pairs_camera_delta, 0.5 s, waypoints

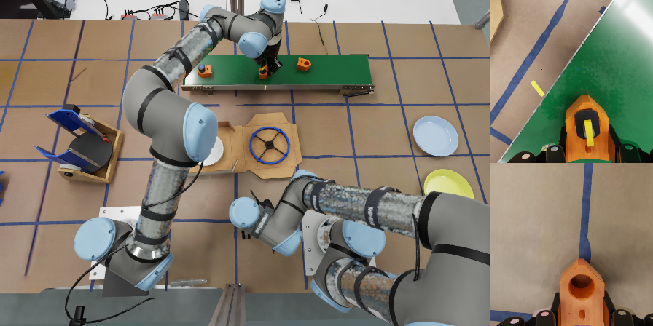R -3 210 947, -1 30 95, 12 95 -30, 39. L 88 -380 1059, -1 32 95, -61 -75 25, 39. Camera 987, 1 -31 -95

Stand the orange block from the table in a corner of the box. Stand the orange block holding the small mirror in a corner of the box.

R: position x=-2 y=-25 z=-59 rotation rx=+0.0 ry=+0.4 rz=+1.2 grip=-39 | L: position x=-17 y=+4 z=-32 rotation rx=+0.3 ry=+1.2 rz=+3.9 grip=-39
